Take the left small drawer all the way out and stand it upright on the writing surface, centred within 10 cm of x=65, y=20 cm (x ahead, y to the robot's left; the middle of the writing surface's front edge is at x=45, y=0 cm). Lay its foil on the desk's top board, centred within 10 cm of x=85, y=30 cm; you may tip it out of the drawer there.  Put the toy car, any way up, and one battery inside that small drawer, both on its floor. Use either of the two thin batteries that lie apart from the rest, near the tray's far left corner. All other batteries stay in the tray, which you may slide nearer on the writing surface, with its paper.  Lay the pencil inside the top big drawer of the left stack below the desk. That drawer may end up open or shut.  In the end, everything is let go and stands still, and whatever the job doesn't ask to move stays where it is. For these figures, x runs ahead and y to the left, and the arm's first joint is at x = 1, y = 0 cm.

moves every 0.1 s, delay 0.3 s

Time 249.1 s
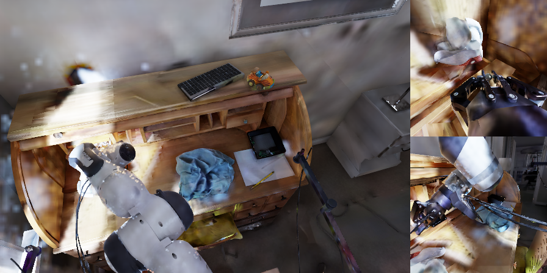C554 R372742388429565528430432479022e474651286

R514496476
R513496477
R513495478501502498490
R512495479
R512495479
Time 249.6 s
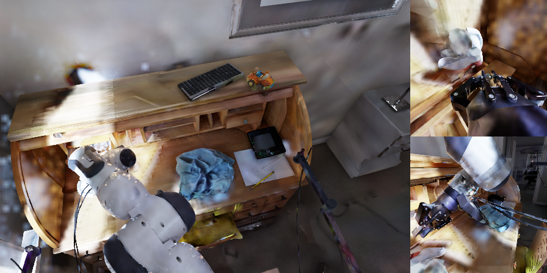C554 R374743382429565527430432480022e475647284

R512494482
R511494485
R511494487
R510494489
R510494489
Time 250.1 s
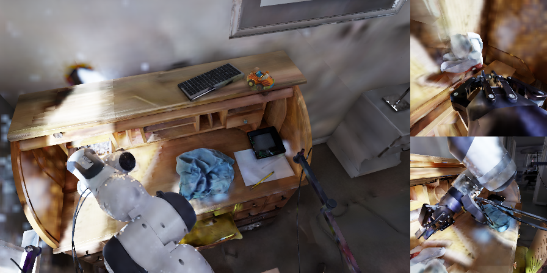C554 R375743379430566528429432481022e476645283

R510494489
R510494489
R510494489
R509494489
R509494489
R508494491
R508494493
R507494494
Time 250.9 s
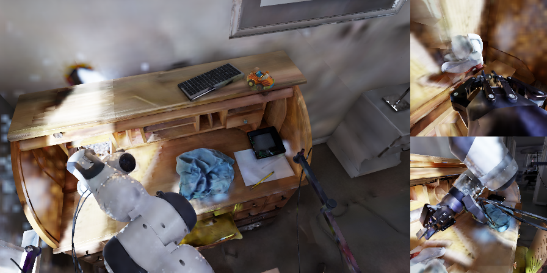C554 R375743378430566528429432481022e476645282

R507494494
R506494494
R506494494
R506497494
R506499494
R506506493
R506512492
R506515492
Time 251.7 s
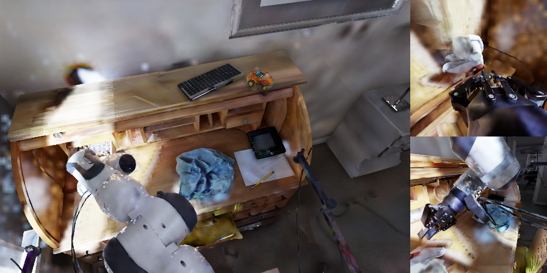C554 R376743377430566528429433481022e476644282

R506516493
R506515494500501499523
R506514495500501499523
R506512495500501498523
R505510496500501498515
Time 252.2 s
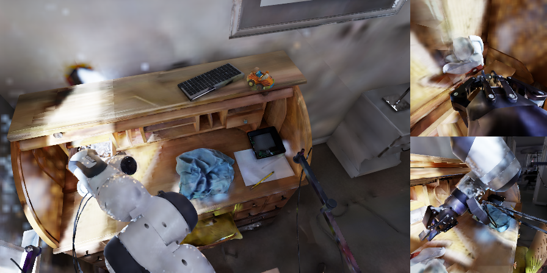C554 R376744376429565529429432479022e477644282

R504507497500501498506
R504506497
R504506497
R504506497
R504506497
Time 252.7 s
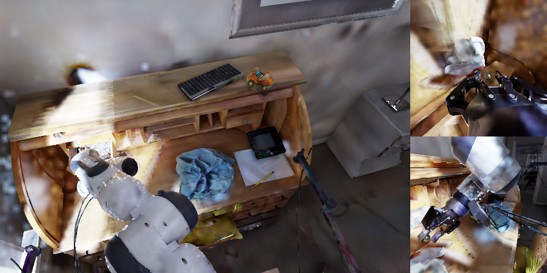C554 R377746376429565528429432480045e477644283

R504506497
R503506496
R502505497
R506499495502498499500
R511493494504496498500
R524481487509492496500
R535468480513488495500
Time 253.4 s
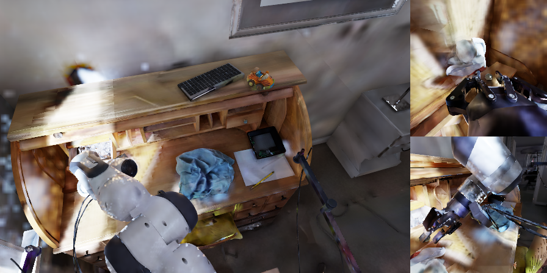C554 R377747375431566529428433480045e477644283

R535464480515484495500
R532465481516481495500
R522473485515478495500
R514482489514475496500
R509488493514474495500
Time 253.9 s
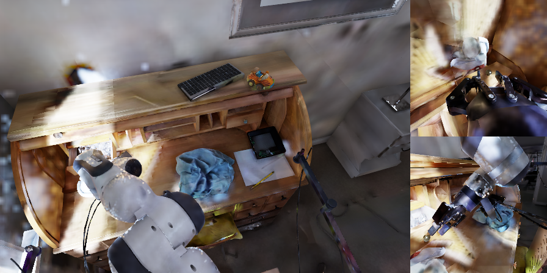C554 R384742374431566530428442463045e481639280

R507491496514474495500
R506491498515474495500
R505490499515474496500
R505489500515474496500
R504488501515474496500
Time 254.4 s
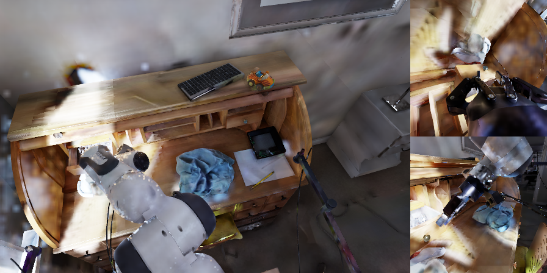C554 R389736373429566524438457434045e487634278

R504487503515474496500
R503487504515475496500
R502487505515475496500
R502487505515474496500
R502488505515474496500
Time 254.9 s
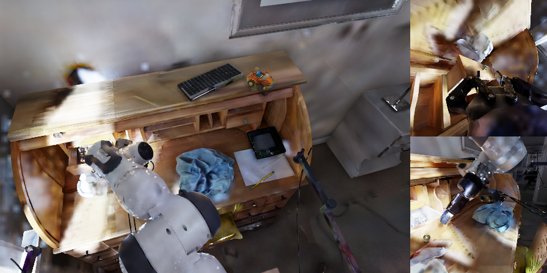C554 R390734373428567515459475412045e489633279

R502489506515474496500
R502491506515475496500
R502492507515475496500
R497498509515475497500
R493503511515477497500
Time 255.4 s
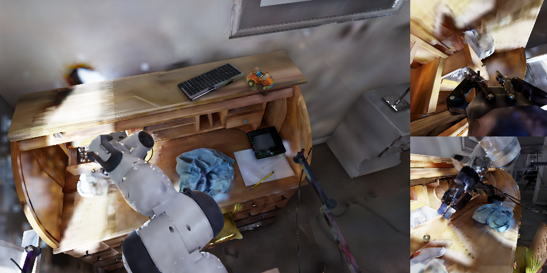C554 R392730375429570507486496401045e490634280

R492505510511482499500
R491507509509486499500
R491507508508488500500
R491506508507488500500
R490505507507489500500
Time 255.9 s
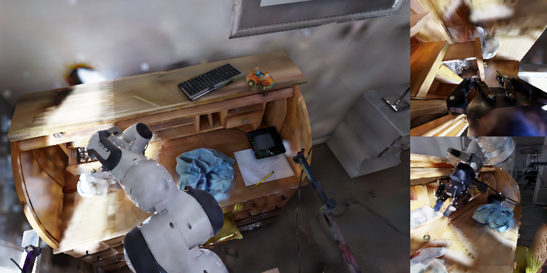C554 R391729377431572503511514402045e490635282

R491504507506490500500
R491504506505491501500
R493503505503493501500
R495502504502495501500
R496500503501496501500
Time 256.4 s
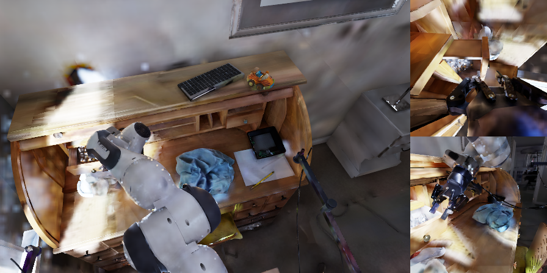C554 R389732379431572502521523405045e489638284

R497499502500497501500
R497499502
R498499502
R498499502
R498500502
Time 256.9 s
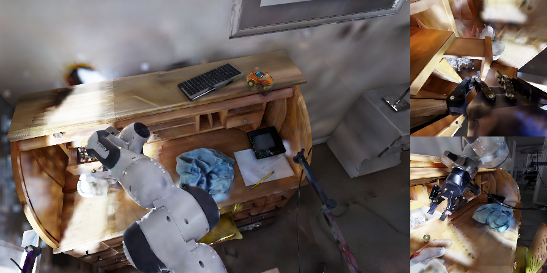C554 R388732380431572502524526406045e488639285

R497500501
R497500501
R497500501
R498499501
R498499502
R498500501
R498500501
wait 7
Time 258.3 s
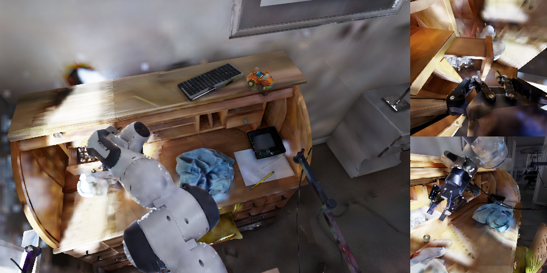C554 R388732380431572502524526407045e488639286

hold
hold
hold
hold
R496503499
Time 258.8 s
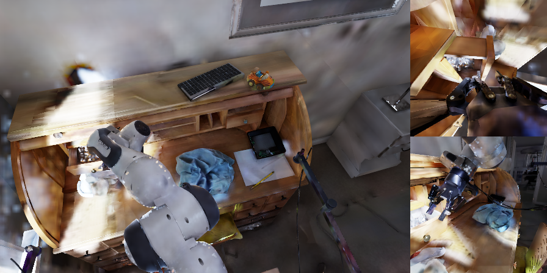C554 R387732380430572500526526407045e488640287

R493506500499501499500
R487512500
R484515501498501499500
R483516502498502499500
R484515503498503499500
R486512503499503499500
R488509504499503499500
R489508504500503499500
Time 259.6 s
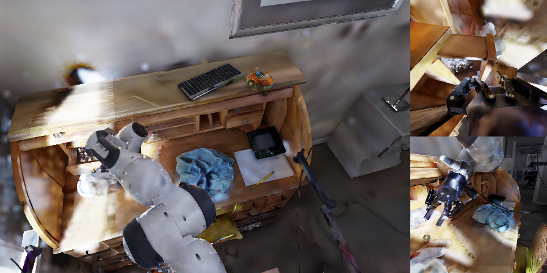C554 R384736379430572498528525407045e486643288

R490507504500504499500
R491507504500504499500
R491507504500504499500
R492505504500504499500
R494504504500504499500
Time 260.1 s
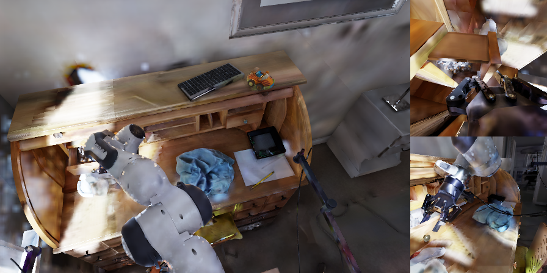C554 R381739379430572497528524407045e484646290

R495502504500504499460
R496501504501504499460
R497501503501504499460
R497501503501504499468
R498503502500504498478
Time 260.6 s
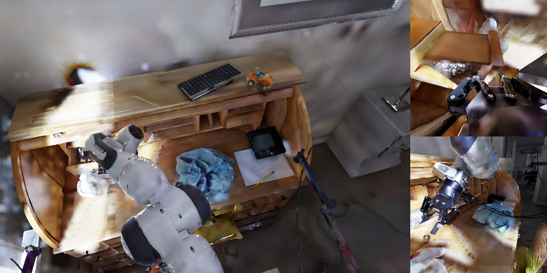C554 R379741379430571497528523407037e483648291

R498504501500504498482
R498504501500504498482
R498504501500504498482
R498504501500504498490
R498504501500504498490
